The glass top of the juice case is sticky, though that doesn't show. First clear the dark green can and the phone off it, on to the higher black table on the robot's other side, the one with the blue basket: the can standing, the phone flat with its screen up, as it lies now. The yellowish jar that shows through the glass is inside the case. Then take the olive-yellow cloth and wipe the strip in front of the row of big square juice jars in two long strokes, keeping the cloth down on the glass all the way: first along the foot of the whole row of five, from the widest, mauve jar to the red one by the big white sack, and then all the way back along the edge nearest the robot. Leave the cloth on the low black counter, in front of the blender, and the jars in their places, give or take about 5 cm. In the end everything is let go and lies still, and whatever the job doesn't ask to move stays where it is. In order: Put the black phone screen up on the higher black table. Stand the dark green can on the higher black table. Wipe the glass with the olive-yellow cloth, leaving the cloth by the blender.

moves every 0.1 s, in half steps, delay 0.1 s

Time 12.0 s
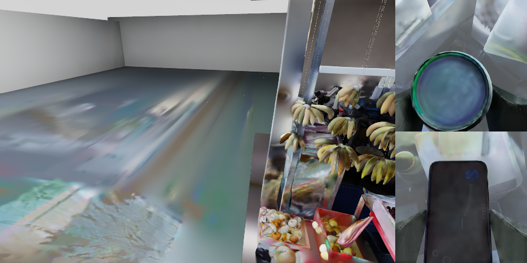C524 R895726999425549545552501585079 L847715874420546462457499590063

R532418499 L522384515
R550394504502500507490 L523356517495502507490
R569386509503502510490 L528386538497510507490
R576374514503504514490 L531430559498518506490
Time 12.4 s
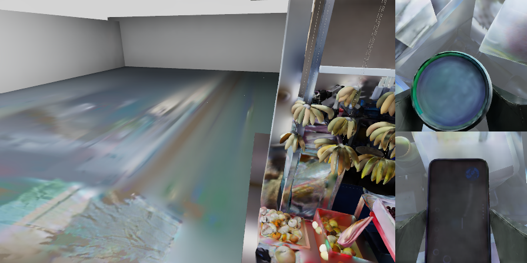C524 R901726999430557544552499585079 L852698876419546462457499590063

R573364521505506521490 L534476573499522497490
R550366527506504524490 L518508560501520492490
R551364534507508526490 L519528567502524490490
R532364529508508529490 L514546548503518486490
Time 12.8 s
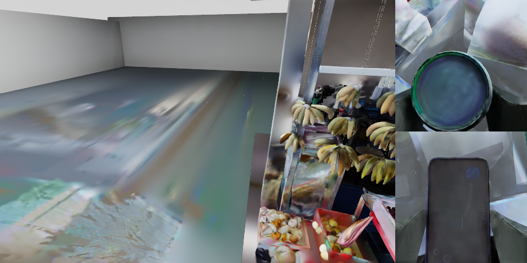C524 R912725999434561544554497584079 L857685885414539467464499593063

R547362528508510531490 L523554564504522484490
R532362527509510531490 L514550548503518486490
R524362526508510531490 L512546537502514488490
R535362532509514531490 L516544547501518487490
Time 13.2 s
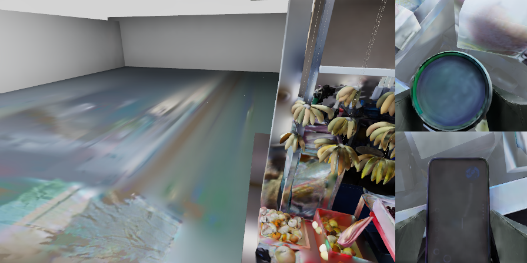C524 R917725999435562545555496584079 L859686891412540473470498595063

R531362531509512531490 L516548542501516487490
R525360531509512531490 L510546536501514487490
R512362530509510533490 L506544524502510488490
R535364532509516533490 L515550544501516485490
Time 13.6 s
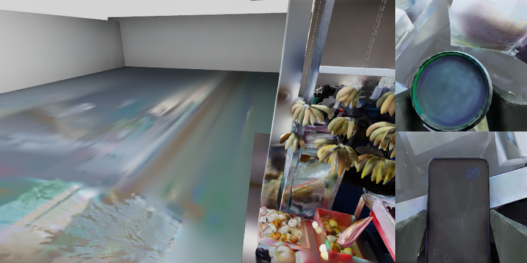C524 R921725999437562547556495582079 L861686895411540476474499597063

R532362529509514533490 L515550544501516485490
R525362531509514533490 L512546537502514488490
R535366537511518534490 L517544545502518488490
R556370538511522534490 L528552568501524485490
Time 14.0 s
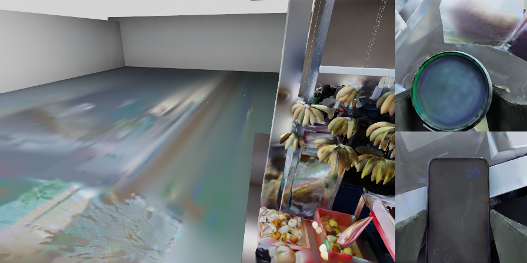C524 R925725999438562548558495581079 L863686899410540480478499598063

R548366537511520534490 L522550562501522487490
R528364534511516534490 L512544541501516487490
R510366530510512536490 L506546519501510487490
R532372529509516533490 L514552542501516485490
